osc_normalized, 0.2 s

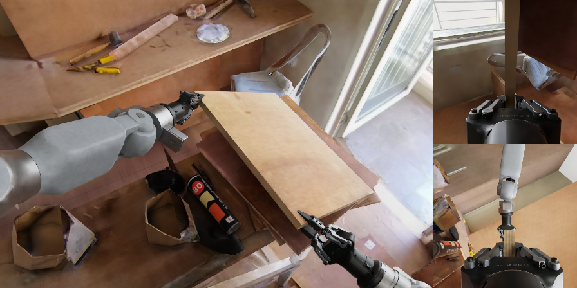R 360 -135 209, 70 69 20, 19 -44 88, 17. L 738 47 221, 72 -55 -43, -19 44 -88, 17. Camera 88 78 869, 60 -7 -80, -11 -99 0

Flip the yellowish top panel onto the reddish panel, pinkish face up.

[-0.021, -0.028, 0.035, 0.022, 0.017, 0.011, 1.00, -0.043, 0.014, 0.038, 0.027, 0.013, 0.039, 0.95]
